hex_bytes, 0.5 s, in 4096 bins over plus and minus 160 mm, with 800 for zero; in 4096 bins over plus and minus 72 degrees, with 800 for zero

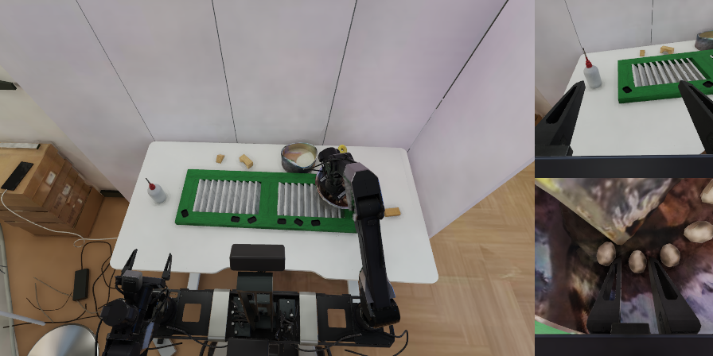R 229 1003 543, 7 99 7, 63 1 -78, 29. L -351 819 249, 8 5 100, 99 10 -9, 98. Camera 1054, -2 85 53, 100 2 0

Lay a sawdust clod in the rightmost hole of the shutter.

8007FF75B7F98037FEE8C800800800800800800000
